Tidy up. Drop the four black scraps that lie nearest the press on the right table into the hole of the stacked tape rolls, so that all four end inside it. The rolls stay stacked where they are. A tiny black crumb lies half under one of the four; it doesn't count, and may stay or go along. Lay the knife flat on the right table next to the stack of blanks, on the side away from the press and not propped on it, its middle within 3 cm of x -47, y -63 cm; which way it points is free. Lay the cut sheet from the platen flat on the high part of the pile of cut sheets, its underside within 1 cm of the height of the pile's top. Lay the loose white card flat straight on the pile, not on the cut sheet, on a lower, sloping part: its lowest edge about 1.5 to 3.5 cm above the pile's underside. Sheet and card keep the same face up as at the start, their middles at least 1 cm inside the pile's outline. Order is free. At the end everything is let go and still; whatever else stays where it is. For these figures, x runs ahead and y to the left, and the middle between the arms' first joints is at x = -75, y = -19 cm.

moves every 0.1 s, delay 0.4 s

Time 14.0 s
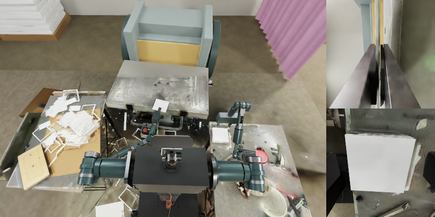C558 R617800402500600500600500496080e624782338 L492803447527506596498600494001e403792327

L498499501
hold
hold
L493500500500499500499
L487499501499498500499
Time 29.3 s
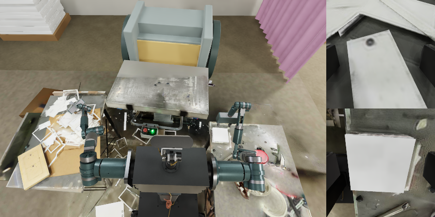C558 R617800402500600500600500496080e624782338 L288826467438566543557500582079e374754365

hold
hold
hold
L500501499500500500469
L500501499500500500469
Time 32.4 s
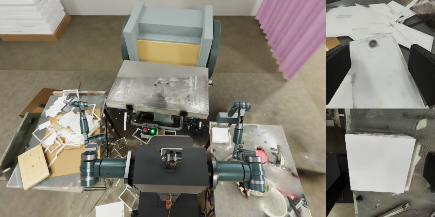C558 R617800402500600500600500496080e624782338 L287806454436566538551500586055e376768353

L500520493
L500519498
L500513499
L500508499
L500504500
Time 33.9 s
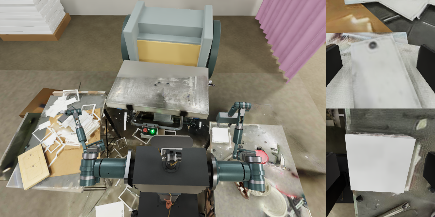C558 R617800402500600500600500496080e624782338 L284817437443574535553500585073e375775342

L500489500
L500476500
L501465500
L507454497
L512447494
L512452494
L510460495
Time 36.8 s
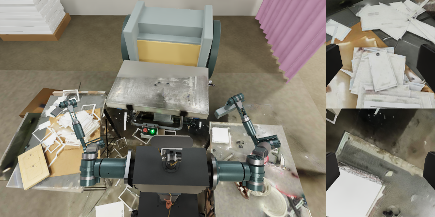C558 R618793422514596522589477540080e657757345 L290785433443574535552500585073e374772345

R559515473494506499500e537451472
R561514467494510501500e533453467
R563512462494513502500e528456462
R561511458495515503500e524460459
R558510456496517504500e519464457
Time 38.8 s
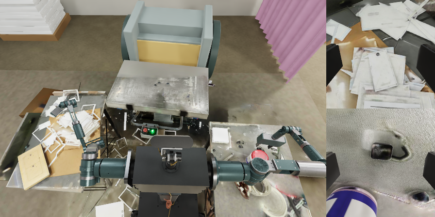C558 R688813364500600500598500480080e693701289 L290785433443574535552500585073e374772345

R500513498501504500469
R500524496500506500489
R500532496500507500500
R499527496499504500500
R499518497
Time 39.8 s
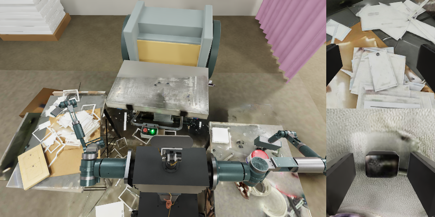C558 R688826364500600501596500471049e693702295 L290785433443574535552500585073e374772345

R500501500
R500502500
hold
R500501500
R500502500
hold
R500502500
hold
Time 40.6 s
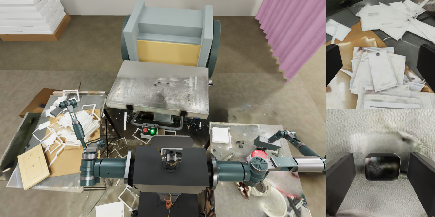C558 R688826364500600501596500471049e693702295 L290785433443574535552500585073e374772345

R500501500
R500501500
R500502500
R500502500
hold
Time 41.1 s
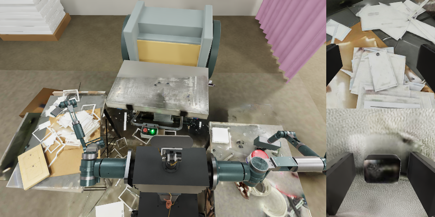C558 R688827364500600501596500471049e693702296 L290785433443574535552500585073e374772345

R500502499
hold
hold
hold
R500499500
R500498500
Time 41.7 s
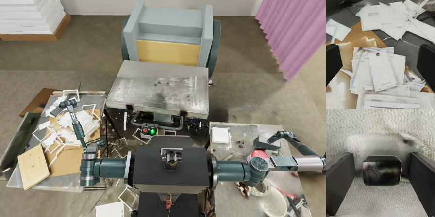C558 R689828364500600501596500471049e693702296 L290785433443574535552500585073e374772345

hold
R500500500500500500470
R500500500500500500470
R500500500500500500490
R500500500500500500495
R500500500500500500495
R500500500500500500495
R500500499500500500505
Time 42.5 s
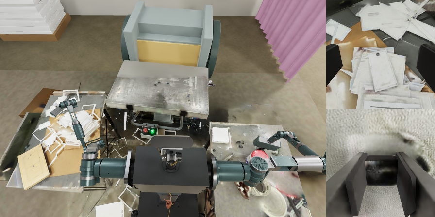C558 R688828364500600501596500471024e693702296 L290785433443574535552500585073e374772345

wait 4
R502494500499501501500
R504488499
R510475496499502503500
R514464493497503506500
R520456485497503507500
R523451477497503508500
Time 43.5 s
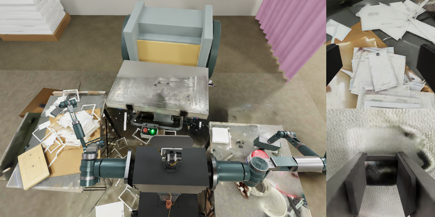C558 R688827363499600499595501470024e693702295 L290785433443574535552500585073e374772345

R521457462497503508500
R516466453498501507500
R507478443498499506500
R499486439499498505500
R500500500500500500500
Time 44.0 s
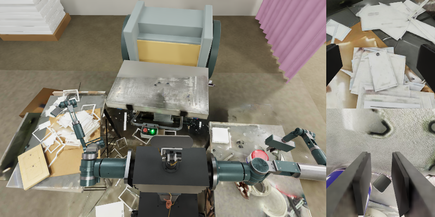C558 R696806353486599494593511466018e692699282 L290785433443574535552500585073e374772345

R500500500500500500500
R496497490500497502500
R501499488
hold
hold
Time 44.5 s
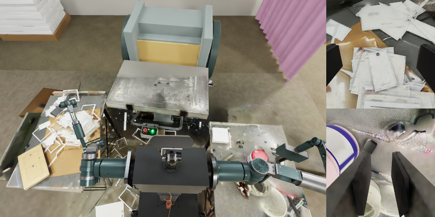C558 R698798336479597492593517467018e688697266 L290785433443574535552500585073e374772345

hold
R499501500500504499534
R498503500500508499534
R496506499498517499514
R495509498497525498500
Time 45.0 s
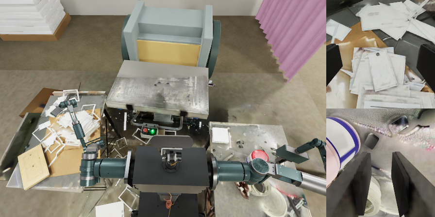C558 R698798332478597491593518468018e687697264 L290785433443574535552500585073e374772345

R493512498497531498500
R492514498497536499500
R492514498496537500500
R492514497496537500500
R491514498496537500500
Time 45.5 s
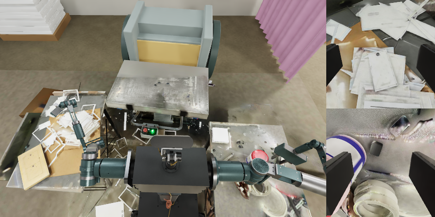C558 R696801334479598496579515441052e686696263 L290785433443574535552500585073e374772345

R491514497496537501500
R491514497496537502500
R492514497496538503500
R493512498496532503500
R493511498496527503500
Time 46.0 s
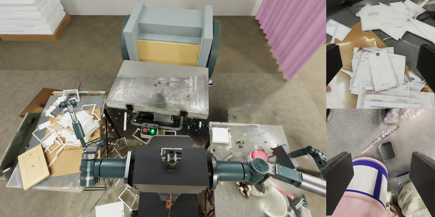C558 R692808334479598505521510403052e685694260 L290785433443574535552500585073e374772345

R495508499498519502500
R497505498499511501500
R499502499499505500500
hold
hold
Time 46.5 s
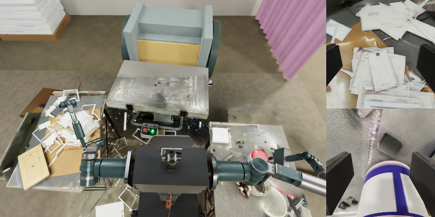C558 R688814333478597512461503408052e684693259 L290785433443574535552500585073e374772345

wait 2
R500505498
R500511496
R500518496
R500523497
R499519498
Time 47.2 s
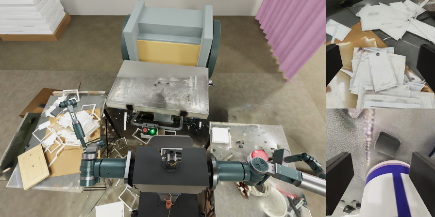C558 R688816333479597513455502411052e685692260 L290785433443574535552500585073e374772345

R499514499
R500508500
R500504500
R500502500
R500502500
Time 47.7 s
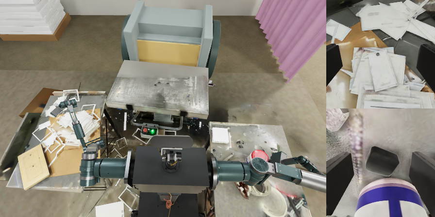C558 R688825331479597512454501411052e687693264 L290785433443574535552500585073e374772345

hold
hold
hold
hold
R500500500500500500466
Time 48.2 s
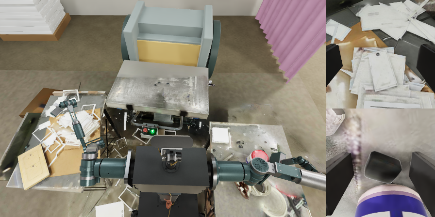C558 R688827331479597512454501411052e688694266 L290785433443574535552500585073e374772345

R500500500500500500466
R500500500500500500486
R500500500500500500494
R500500500500500500494
R500500500500500500494
R500500500500500500504
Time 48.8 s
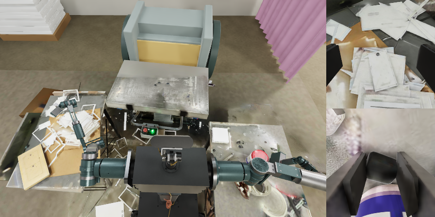C558 R688827331479597512454501411026e688694266 L290785433443574535552500585073e374772345

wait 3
R500496499500497500500
R501491497500495500500
R502481492501490500500
R503473489502485500500
R505467484503479500500
R505464480503474500500
R502468477504472500500
R498472476505471501500
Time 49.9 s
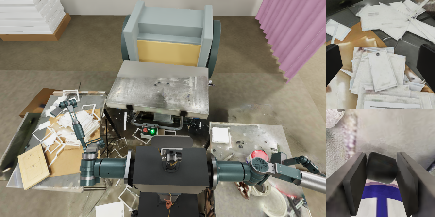C558 R687822328477597509466501406026e685693261 L290785433443574535552500585073e374772345

R492478475505470501500
R487482475505470501500
R482487474506470502500
R481490474506469503500
R479495475506469503500
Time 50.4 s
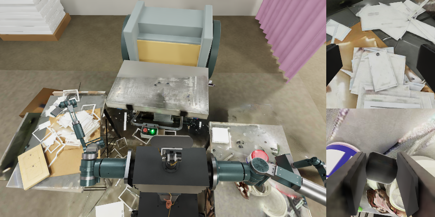C558 R687805316473596503518508402026e678691248 L290785433443574535552500585073e374772345

R478499476507470503500
R478506477507470504500
R479512479506470505500
R481518486503475504500
R484522492500480504500
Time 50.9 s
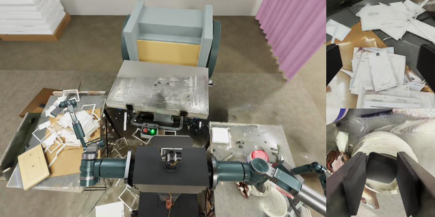C558 R676800304469595497569520431026e670690238 L290785433443574535552500585073e374772345

R488517497499487503500
R493512500499493502500
R497506500500497501500
hold
hold
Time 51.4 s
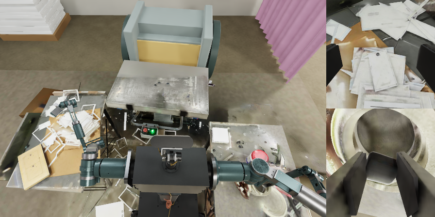C558 R666808296466593488591530470026e669692237 L290785433443574535552500585073e374772345

hold
R500500500500500500519
R500500500500500500519
R500500500500500500507
hold
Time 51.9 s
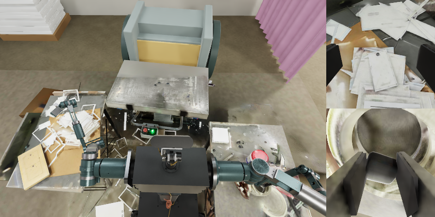C558 R665810296465593486592531474026e672693239 L290785433443574535552500585073e374772345

hold
hold
R497494500
R494488501500499500500
R485476504500497502500
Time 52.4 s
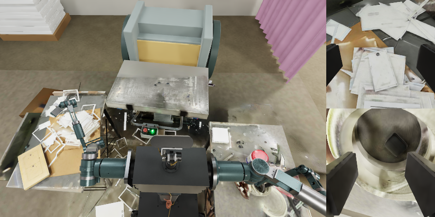C558 R665810296465593486592531474044e672693239 L290785433443574535552500585073e374772345

R477466505499496503500
R468464515498495505500
R460464524497493506500
R459473536498491505500
R460482544499491504500
R464493551501490501500
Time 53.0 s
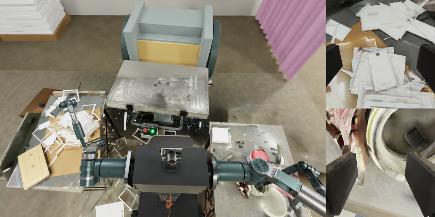C558 R657799298462591484591534478044e671691239 L290785433443574535552500585073e374772345

R468501556503489499500e533521570
R476508558504489496500e527519574
R483513560506490494500
R491517558507490492500
R498520558507490490500
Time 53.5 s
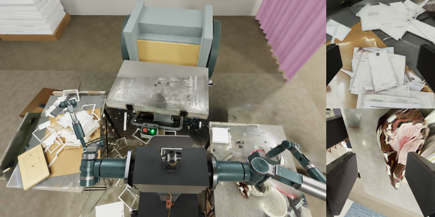C558 R637789320460588476592539491044e684695260 L290785433443574535552500585073e374772345

R507523555508492490500
R514524553509493490500
R524527548509494490500
R528529545510494490500
R527528535509496492500
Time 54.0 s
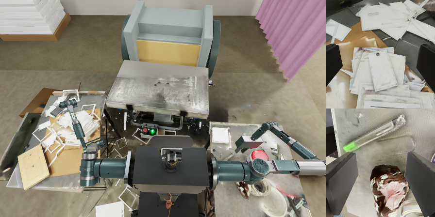C558 R634797351478596481596525511044e693702295 L290785433443574535552500585073e374772345

R522527527507498494500
R516520517504499496500
R508513509502499497500
R504506504
hold
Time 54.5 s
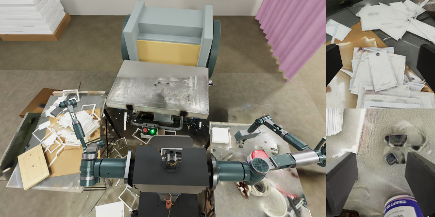C558 R648811375496600497598504521044e692705309 L290785433443574535552500585073e374772345

hold
hold
R499506499
R498511498
R498518498
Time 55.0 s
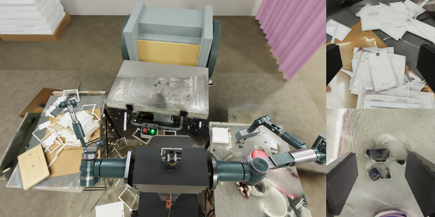C558 R652816379500600500597500523044e692706313 L290785433443574535552500585073e374772345

R498523498
R499519498
R500514498
R500508499
R500504500
R500503500
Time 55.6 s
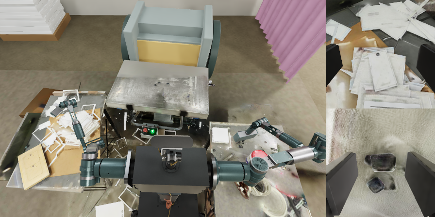C558 R651824378500600500597500523044e691708315 L290785433443574535552500585073e374772345

R500503500
hold
hold
hold
hold
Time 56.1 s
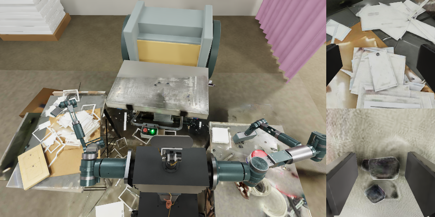C558 R651827378500600500597500523044e691709317 L290785433443574535552500585073e374772345

R500500500500500501470
R500500500501500501470
R500500499500500500490
R500500499500500500494
R500500500500500500494
R500499501500500500494
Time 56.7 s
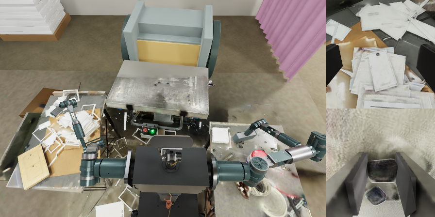C558 R651827378499600501597500523022e691709317 L290785433443574535552500585073e374772345

R500500501500500500504
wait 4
R499493497500501500500
R497487495499502501500
R493474489497504502500
R489462484496506502500
R481455477495508504500
R474453469494510505500
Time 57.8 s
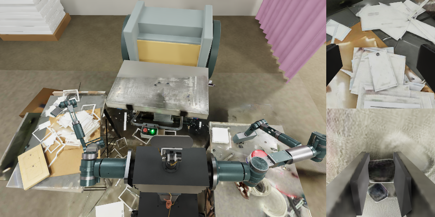C558 R650826376499600500597501523020e691709315 L290785433443574535552500585073e374772345

R474457463493510507500
R475461459492510508500
R484466454491511509500
R490470450491511510500
R502477446492512510500
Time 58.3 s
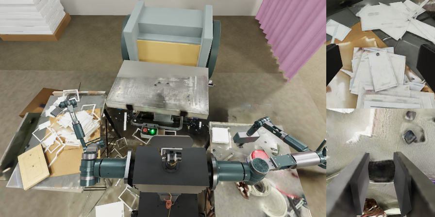C558 R640806363491599489599510508020e693704305 L290785433443574535552500585073e374772345

R510482444493513510500
R521490442494513507500
R527496442495513505500e472503418
R531505444497513501500e465505421
R533512448500512499500
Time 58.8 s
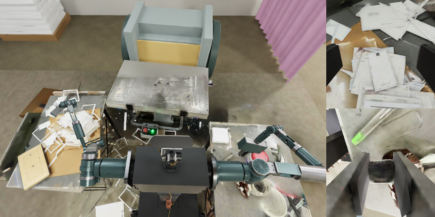C558 R634790337469593479595528485020e691701279 L290785433443574535552500585073e374772345

R535522451500511497500
R534532454500511495500
R527537468500509495500
R522539479500507496500
R514529489500503498500
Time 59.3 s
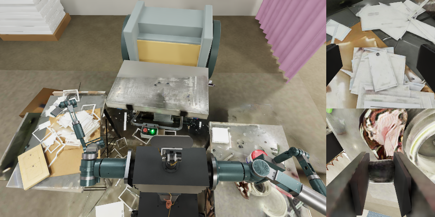C558 R648792308461590482588531465020e675700242 L290785433443574535552500585073e374772345

R507518495499502499500
R503508500
R501502500
hold
hold
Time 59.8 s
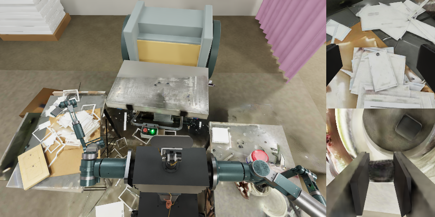C558 R659809294465593485585525453020e667700232 L290785433443574535552500585073e374772345

R500500500500500500519
R500500500500500500519
R500500500500500500507
hold
hold
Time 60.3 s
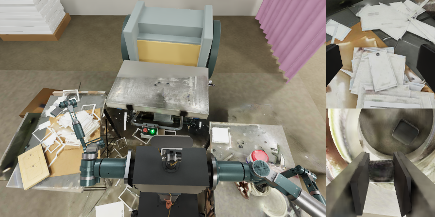C558 R660810294466593486585524453025e667700233 L290785433443574535552500585073e374772345

hold
R497495501501499501500
R494490501501497501500
R488478504501494503500
R482468508502491504500
R478464520503488506500
